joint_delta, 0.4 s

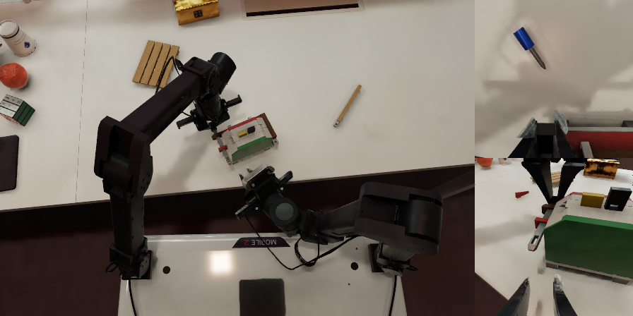R joints 73 104 23 61 34 11, 208 29 58, 76 57 -32, 60 -80 1, 19. L joints -29 116 94 -65 -3 -51, 351 117 59, 1 1 -100, 38 -92 0, 16. Camera -36 55 902, 33 0 -95, -3 -100 -1

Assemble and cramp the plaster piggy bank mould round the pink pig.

R500500500500500500501 L486487477505503487484
